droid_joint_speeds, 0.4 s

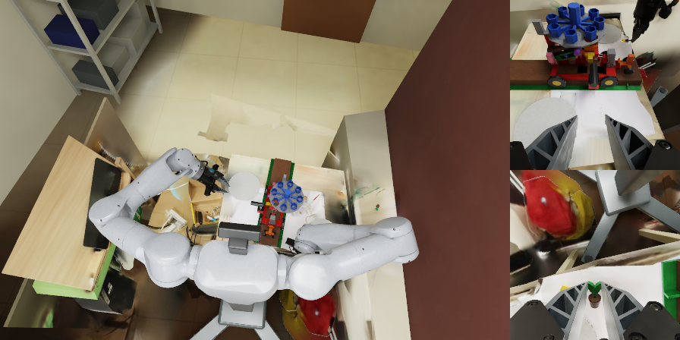R joints 15 -25 -71 -135 -39 12 47, 177 -237 39, 7 -1 -100, 32 95 1, 12. L joints 33 -27 -20 -98 -35 14 -64, 369 109 191, -6 -71 -70, -100 9 0, 28. Camera -155 -47 1355, 48 3 -88, 10 -99 2

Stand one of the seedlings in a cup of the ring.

[0.41, 0.48, -0.09, -0.02, 0.55, -0.24, 0.14, 0.91, 0.00, 0.00, 0.00, 0.00, 0.00, 0.00, 0.00, 0.66]
